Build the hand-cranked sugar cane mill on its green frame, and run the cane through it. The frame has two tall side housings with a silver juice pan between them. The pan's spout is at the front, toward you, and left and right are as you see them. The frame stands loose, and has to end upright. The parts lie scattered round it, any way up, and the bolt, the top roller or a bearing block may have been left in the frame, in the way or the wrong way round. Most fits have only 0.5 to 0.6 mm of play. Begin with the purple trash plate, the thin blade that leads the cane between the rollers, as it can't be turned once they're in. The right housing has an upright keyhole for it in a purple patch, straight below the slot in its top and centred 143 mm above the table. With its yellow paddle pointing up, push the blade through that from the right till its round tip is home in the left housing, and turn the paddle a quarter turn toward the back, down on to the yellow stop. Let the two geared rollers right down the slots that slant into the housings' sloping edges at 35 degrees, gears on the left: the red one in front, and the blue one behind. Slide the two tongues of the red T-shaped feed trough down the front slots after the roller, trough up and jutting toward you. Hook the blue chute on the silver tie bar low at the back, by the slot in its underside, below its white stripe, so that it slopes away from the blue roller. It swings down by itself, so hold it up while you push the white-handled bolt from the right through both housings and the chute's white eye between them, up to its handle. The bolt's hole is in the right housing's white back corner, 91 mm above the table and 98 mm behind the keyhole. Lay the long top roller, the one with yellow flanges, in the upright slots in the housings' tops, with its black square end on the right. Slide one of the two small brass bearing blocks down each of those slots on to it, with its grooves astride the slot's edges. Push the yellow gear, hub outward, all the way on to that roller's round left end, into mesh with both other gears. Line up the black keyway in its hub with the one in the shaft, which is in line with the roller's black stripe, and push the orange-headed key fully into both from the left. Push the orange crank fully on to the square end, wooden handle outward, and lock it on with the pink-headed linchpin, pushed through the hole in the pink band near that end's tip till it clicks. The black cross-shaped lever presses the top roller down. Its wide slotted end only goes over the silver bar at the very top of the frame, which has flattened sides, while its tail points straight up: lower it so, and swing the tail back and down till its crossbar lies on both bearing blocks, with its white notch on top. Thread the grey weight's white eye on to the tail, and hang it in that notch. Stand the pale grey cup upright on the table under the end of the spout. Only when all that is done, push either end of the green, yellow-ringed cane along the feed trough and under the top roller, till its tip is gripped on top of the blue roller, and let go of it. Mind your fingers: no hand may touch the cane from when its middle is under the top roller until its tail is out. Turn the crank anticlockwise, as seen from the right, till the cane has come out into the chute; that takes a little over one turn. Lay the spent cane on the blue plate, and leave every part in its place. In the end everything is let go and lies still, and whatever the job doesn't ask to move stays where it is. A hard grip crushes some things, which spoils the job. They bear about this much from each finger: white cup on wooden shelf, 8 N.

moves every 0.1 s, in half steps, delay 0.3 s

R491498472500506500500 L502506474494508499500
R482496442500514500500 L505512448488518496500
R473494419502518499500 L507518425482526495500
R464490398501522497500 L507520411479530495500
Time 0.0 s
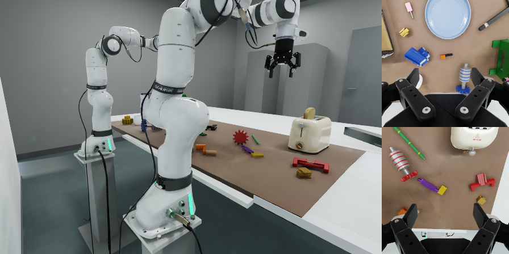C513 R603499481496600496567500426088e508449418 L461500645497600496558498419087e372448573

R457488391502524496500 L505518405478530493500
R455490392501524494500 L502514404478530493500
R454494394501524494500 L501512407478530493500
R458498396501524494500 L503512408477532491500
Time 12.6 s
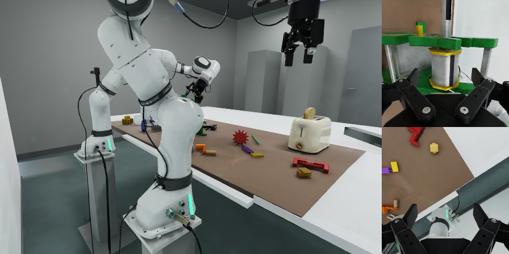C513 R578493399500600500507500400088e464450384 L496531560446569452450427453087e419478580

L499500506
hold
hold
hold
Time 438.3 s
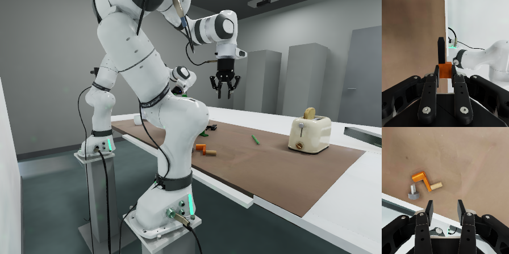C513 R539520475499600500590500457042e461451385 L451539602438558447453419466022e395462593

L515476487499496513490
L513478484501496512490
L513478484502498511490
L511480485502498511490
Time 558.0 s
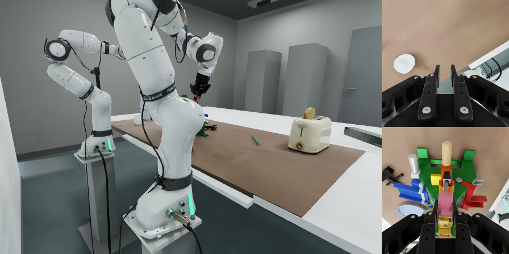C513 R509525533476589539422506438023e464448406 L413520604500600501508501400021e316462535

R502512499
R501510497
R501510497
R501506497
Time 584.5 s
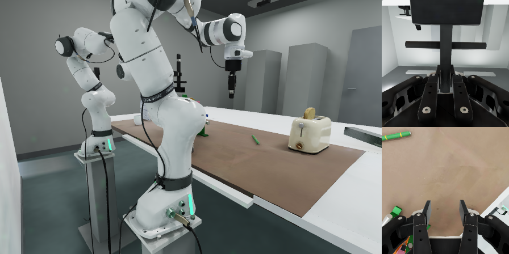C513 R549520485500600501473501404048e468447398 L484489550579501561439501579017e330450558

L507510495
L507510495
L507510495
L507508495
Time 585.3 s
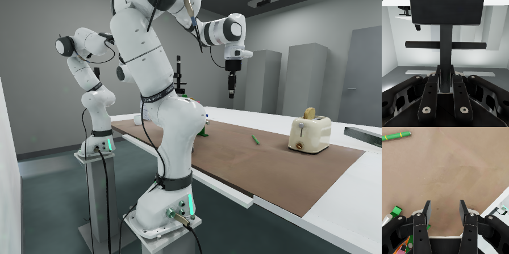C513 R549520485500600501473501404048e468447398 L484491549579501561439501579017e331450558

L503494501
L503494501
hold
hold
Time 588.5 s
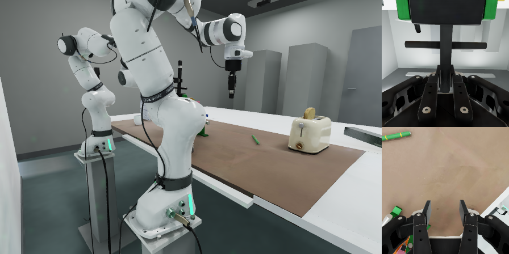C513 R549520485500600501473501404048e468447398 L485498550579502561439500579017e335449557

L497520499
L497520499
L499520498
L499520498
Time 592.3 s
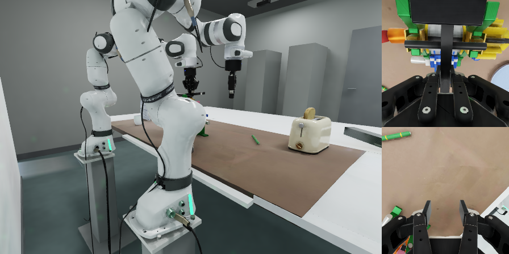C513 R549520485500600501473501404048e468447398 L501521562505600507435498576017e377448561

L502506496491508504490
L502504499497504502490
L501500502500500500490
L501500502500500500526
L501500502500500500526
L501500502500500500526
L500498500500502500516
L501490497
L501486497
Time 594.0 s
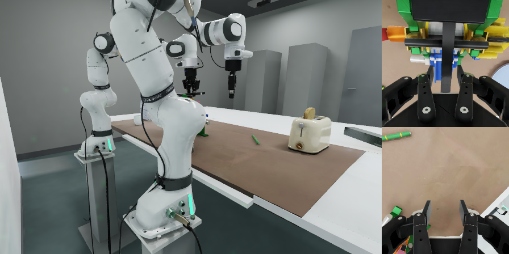C513 R549520485500600501473501404048e468447398 L501522563505600508434498575043e378448561

R441532470496470505525 L493458497
R422538461497464507512 L485444503498496501500
R412538454497462507500 L477438509497492499500
R423530456499468506500 L478448508497492499500
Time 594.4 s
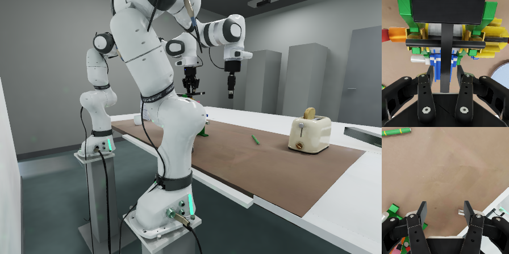C513 R547522485499600500479499402068e467447397 L501519562505600508435498576043e377448561

R426528456502470506500 L460470523496482501500
R430528461503468508500 L444492536496472501500
R428530462504466509500 L430510546494466502500
R427532465504466509500 L418518554494462502500
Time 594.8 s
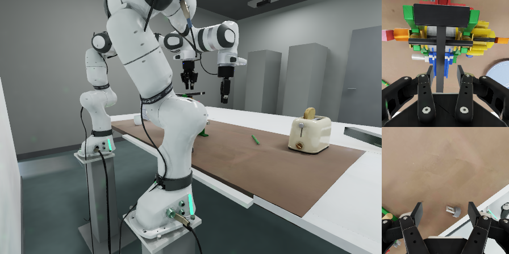C513 R539528482497600495496495400074e465448394 L498510564505600507434498575043e374448562

R429532467504466509500 L409520555493460500500
R430532468504466509500 L405520556494460499500
R446522474503476508500 L428516537496470498500
R450524476503476508500 L430516536496470498500
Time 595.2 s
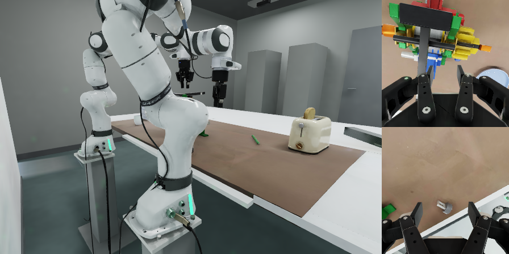C513 R531532478495600493513494401074e462450389 L489510570503600505424499565043e367447565

R448526477503474508500 L430518539496468498500
R443530476504470509500 L424520548496464498500
R452522480506478508500 L441516538498472497500
R453524481506476508500 L437514539498470497500
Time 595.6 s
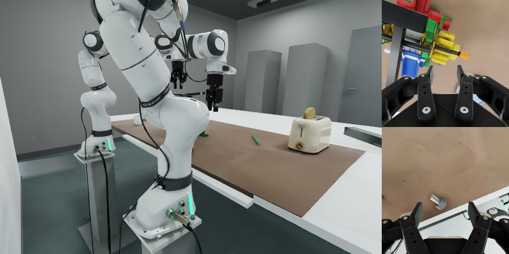C513 R525537476493599491527493404074e461451386 L478511577502600502416500554043e357446568

R453524484506474508500 L433514541499466496500
R448530485506468508500 L424516548501462497500
R457524486505476507500 L440514536501470497500
R458526488505476507500 L436514537499470496500
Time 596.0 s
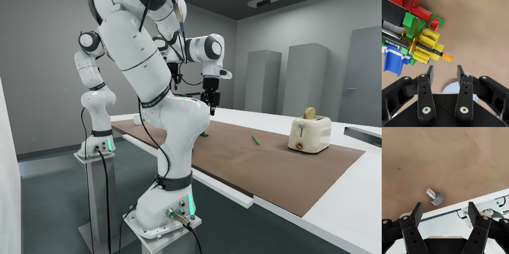C513 R520540474491599488538492408074e461451384 L470512583501600501410500544043e350446569

R458528488506474508500 L432514539498468497500
R453532488506470508500 L422516549499462498500
R462524490506478508500 L438512537501470497500
R463526492505476507500 L434512538501470497500
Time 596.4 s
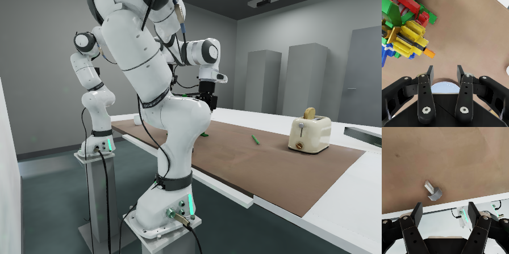C513 R515544473490598485552493415074e463451383 L460514590501600500405501530043e341448570

R462528494504474509500 L430510539502466499500
R458534495504470509500 L421514547502462499500
R463528496503478508500 L437510536502470499500
R466532499501476509500 L434510538501468497500
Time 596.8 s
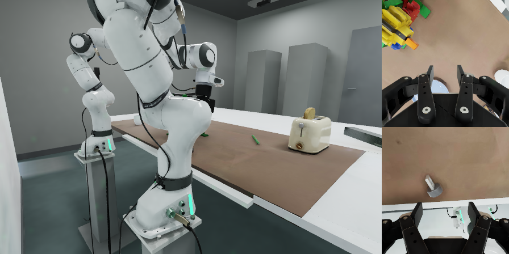C513 R511548472490598484562494422074e464451382 L451516597501600499401501517043e334449570

R465534502500472510500 L431510540502466499500
R462540504500468510500 L419512548502462499500
R469534504500476510500 L437510536502470499500
R470536506500476510500 L434510535503468498500
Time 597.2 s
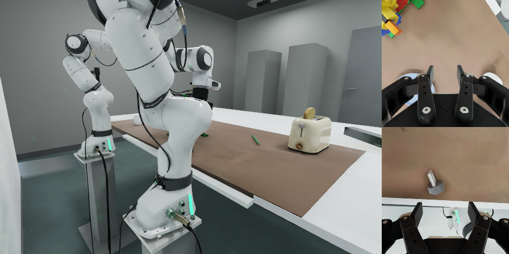C513 R507551472490598482572495431074e465451381 L442517603500600499400500504043e327452568

R473536506500476510500 L434510535504466499500
R474536508498476508500 L434510538504466499500
R474536508498478508500 L439508535502470499500
R478538503497484507500 L457506522502478499500
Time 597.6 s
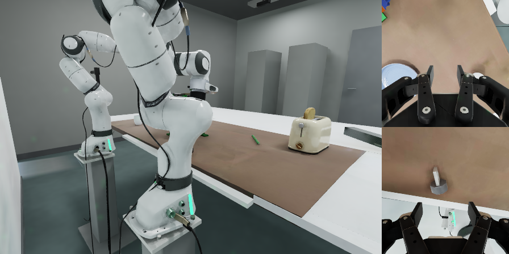C513 R504556473489597480581497441074e467450383 L433518610500600499400500490043e322454566

R482540498499488506500 L474504511503484498500
R484540494501492504500 L487502502504488499500
R484536491501494504500 L492502498504490499500
R484532491501494504500 L494500499504490499500
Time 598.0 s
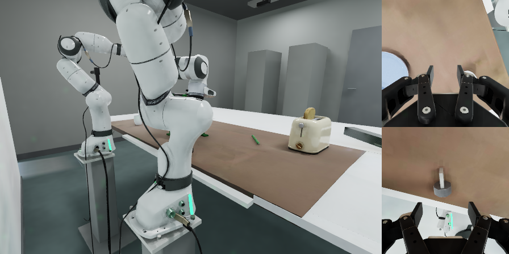C513 R502559474489597478586498449074e470448386 L426520614499600498402499480043e318455563

R484528491501494504500 L494500499504492499500
R484526494502496503500 L496498501503494498500
R484526494 L496498501
R484522494502496503500
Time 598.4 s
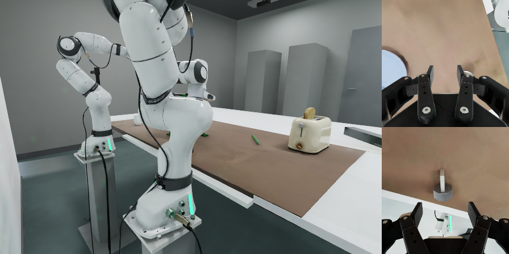C513 R502564474489597477587499451074e471448388 L425520615499600499403499477043e317456563

R485518496
R485512496
R488510496 L506502501
R488508496 L506502501
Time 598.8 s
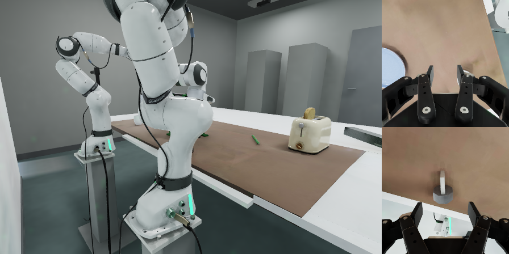C513 R501567473489597477588499453074e472447389 L423520615500600500403500475043e316456562

R488508496 L506502501
R488506496
R492504498
R496502498
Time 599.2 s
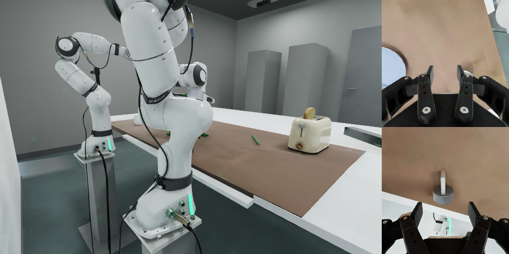C513 R501567473489597477588499453074e472447389 L424520615500600500403500475043e316457561

hold
hold
hold
hold
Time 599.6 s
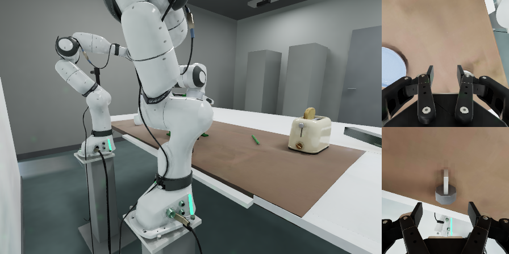C513 R500569473488597477589500454074e472447389 L424520615501600500403501475043e316457561

R498520494
R496538491500502500500
R495540489
R494544487
R492542491
R491540494
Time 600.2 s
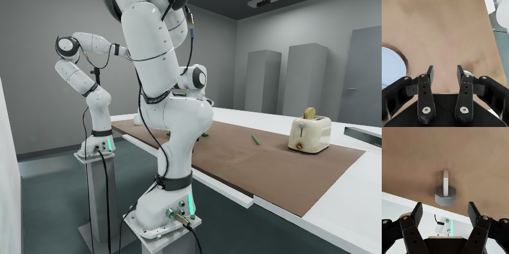C513 R499571472488597478588501453074e472447389 L424520615501600500403501475043e316457561

R493532497
R493528497
R494524499
R494524499
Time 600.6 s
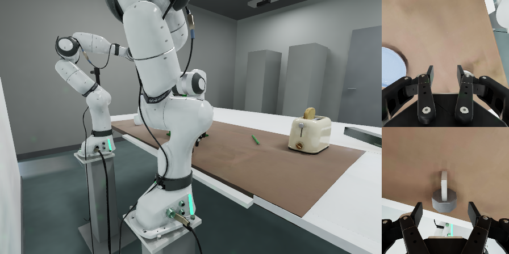C513 R499576470488597478588501453074e473447390 L424520615501600500403501475043e316457561

R493524497
R492526498
R492524498
R493518500
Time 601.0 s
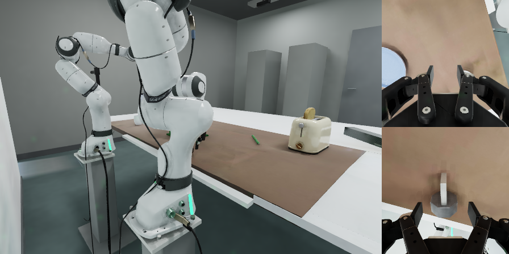C513 R499579470488597478588501453074e474446392 L424520615500600500403500475043e316456561

R494512502
R495508503
R495506503
R497504502
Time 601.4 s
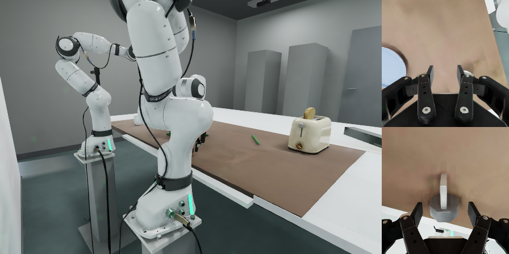C513 R498582469488597478588501453074e475446393 L424520615500600500403500475043e316456562

R498502504
hold
R501498504
R501498504
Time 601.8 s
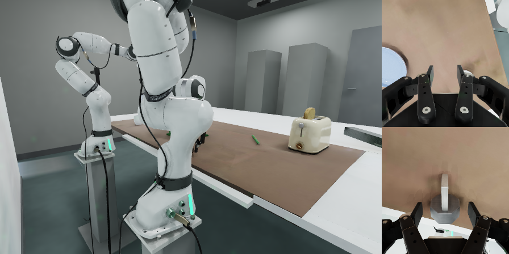C513 R498583469488597478588501453074e475446394 L424520615501600500403501475043e316456562

R501498504
hold
hold
hold
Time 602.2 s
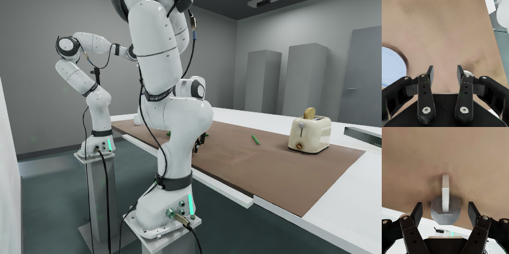C513 R498583469487597477589501454074e475446395 L424520615501600500403501475043e316456562

hold
R501498497499502498460
R501498497499502498460
R501498497500500500460
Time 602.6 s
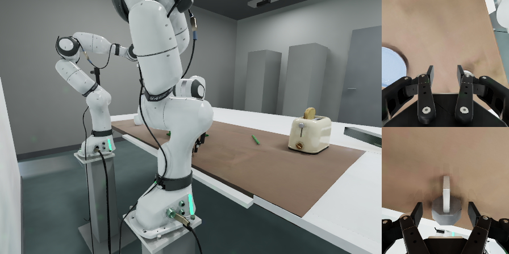C513 R498583470487597478588501453074e475446395 L424520615501600500403501475043e316456562

R502498499500500500460
R502498499500500500460
R502498499500500500460
R502498499500500500460
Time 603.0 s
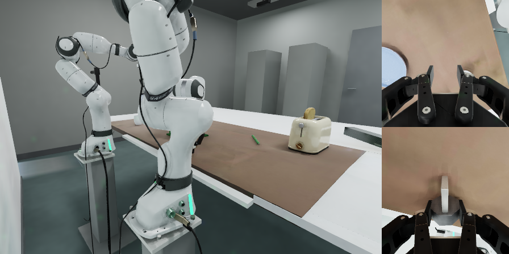C513 R498583470488597478588500452043e475446395 L424520615501600500403501475043e316456562

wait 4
R502482499
R502466499
R502432499
R506402501
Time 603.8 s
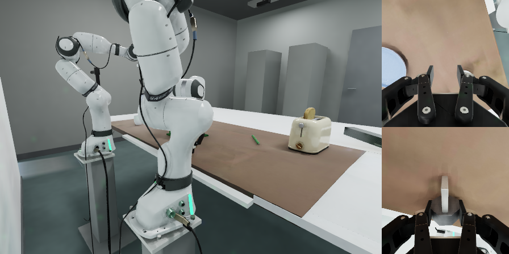C513 R498583469487597477588500452043e475446395 L424520615500600500403500475043e316456562

R507414500
R509436499505500497490
R508466494505500497490
R507486493
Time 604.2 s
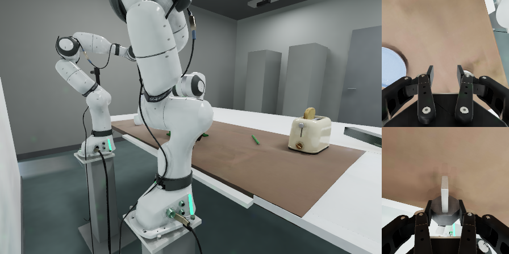C513 R497576470486596475588501452043e474446393 L424520615500600500403500475043e316456562

R508494494
R508494494
R505494494
R505496494
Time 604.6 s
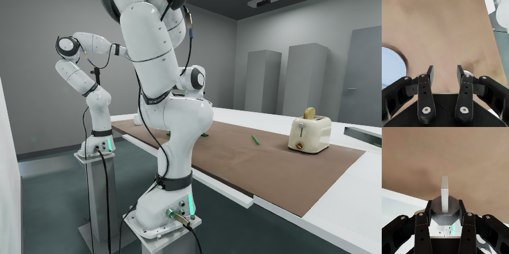C513 R497571470487596476588501452043e471448388 L424520615500600500403500475043e316456562

R504496495
R504498495
R502498496
hold
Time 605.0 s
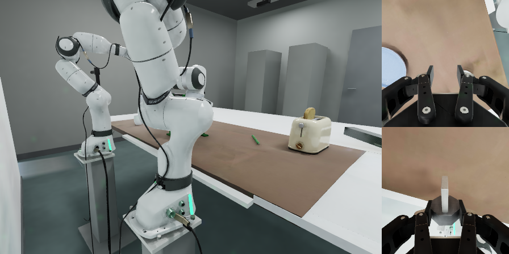C513 R497570470486596477587501451043e471448387 L424520615500600500403500475043e316456562

hold
hold
hold
hold
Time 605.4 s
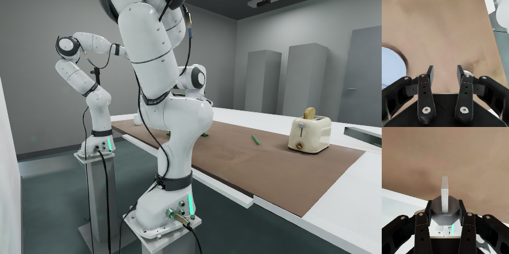C513 R498570469487597477587500452043e471448386 L424520615500600500403500475043e316456562

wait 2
R520476537508494502490
R540450572517490500490
R556426607526486502490
R566412627530484501490
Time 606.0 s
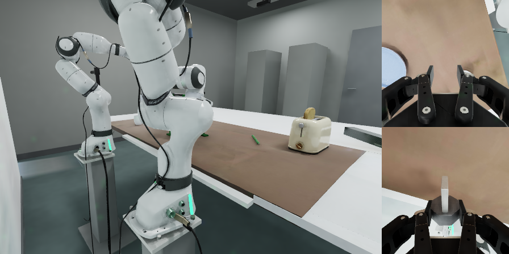C513 R498570469487597478588500453043e471448385 L424520615500600500403500475043e316456562

R570412637531484503490
R572418640531484503490
R565436630527484504490
R558452620525486505490
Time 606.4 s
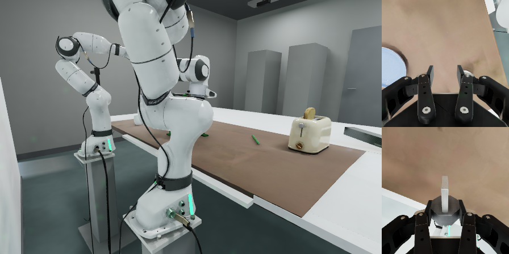C513 R503561479488598487591505459043e472448385 L424520615500600500403500475043e316456562

R550462611522486504490
R537476589516492506490
R530476589517492508490
R528472594520490508490
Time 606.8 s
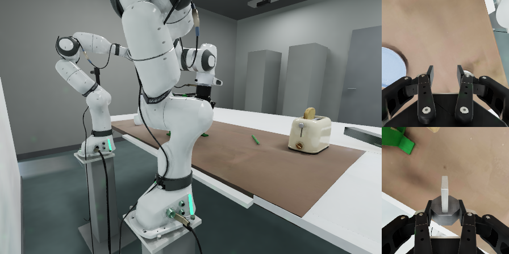C513 R512548495489599502594511469043e475447388 L424520615500600500403500475043e316456562

R531466605526488509490
R525472592522492507490
R524472595523492509490
R521472602526490509490
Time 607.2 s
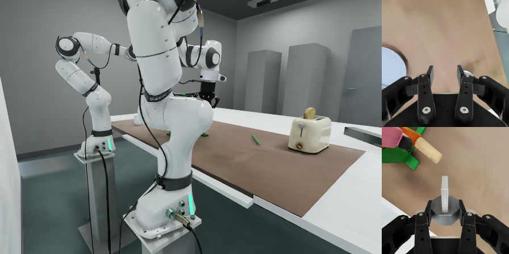C513 R519542506489599511596514477043e479446393 L424520615500600500403500475043e316456562

R524468612528488510490
R520476596523490509490
R522478599523490509490
R524476605526488509490
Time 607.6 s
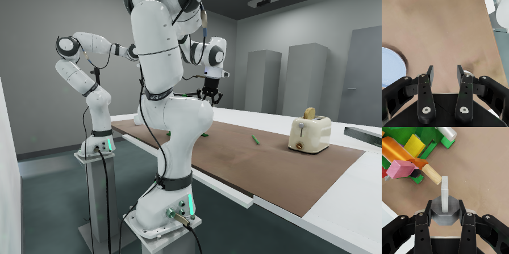C513 R523536516487597522598517485043e481445396 L424520615500600500403500475043e316456562

R528472614530486508490
R521482595523492509490
R524482598525490507490
R522482606528488510490
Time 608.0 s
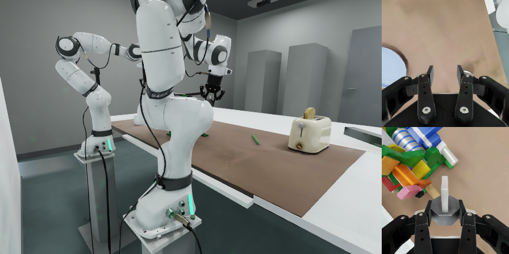C513 R527531526483593532598519495043e485445401 L424520615500600500403500475043e316456562

R524478612533486509490
R528478619535486508490
R529478623536486507490
R525484614532488507490
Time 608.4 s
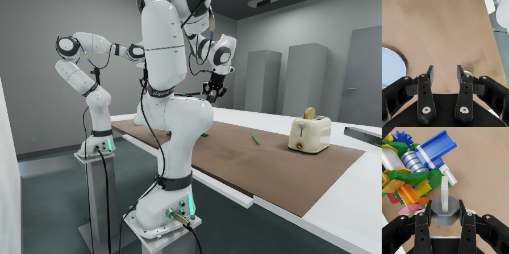C513 R530527536479588542598521505043e488445406 L424520615500600500403500475043e316456562

R524486617535486508490
R523488622537484508490
R522492606532486507490
R524496612536486507490
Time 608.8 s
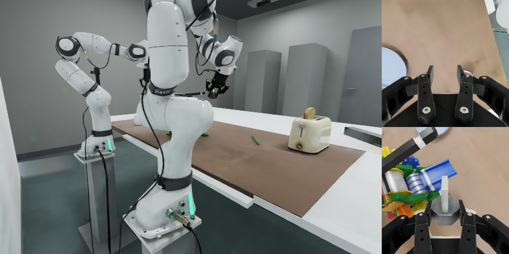C513 R533522548473580554596521518043e492445412 L424520615500600500403500475043e316456562

R520498617539482507490
R515502596532488507490
R515506599533486509490
R513508603537482511490
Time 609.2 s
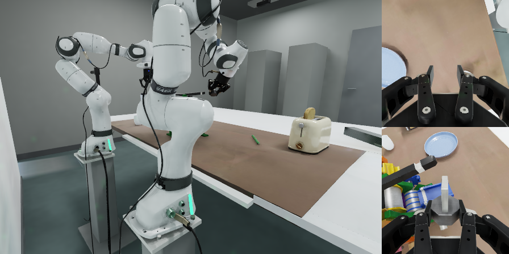C513 R535519560466569564593517531043e496447420 L424520615500600500403500475043e316456562

R506510608544478511490
R508520611547476512490
R502534605547478512490
R495544598545478513490
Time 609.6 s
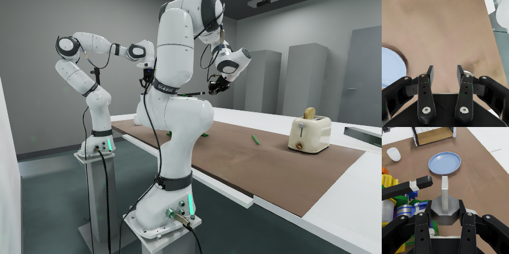C513 R535518570460558570590512542043e499449427 L424520615500600500403500475043e316456562

R496538578534486511490
R486534558528488512490
R481524542525492512490
R481514532521494512490
